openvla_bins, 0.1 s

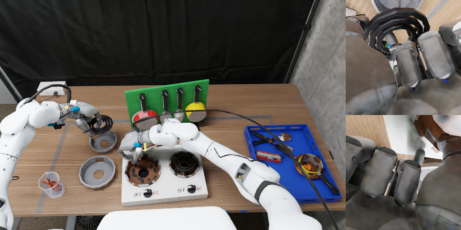R -181 189 1099, 0 66 76, 76 49 -42, 23, tips -61 -147 231, -58 -178 232, -30 -144 134, -9 -147 130, 10 -154 122. L -316 66 1056, 1 75 67, 16 -66 73, 27, tips -61 150 223, -60 188 225, -30 153 127, -9 155 123, 10 161 115. Camera 1013, 0 -66 -75

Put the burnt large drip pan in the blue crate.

128 128 128 128 128 128 63 128 128 128 128 128 128 128 128 128 128 128 128 128 128 128 128 128 128 128 128 128 0 128 128 128 128 128 128 128 128 128 128 128 128 128 128 128
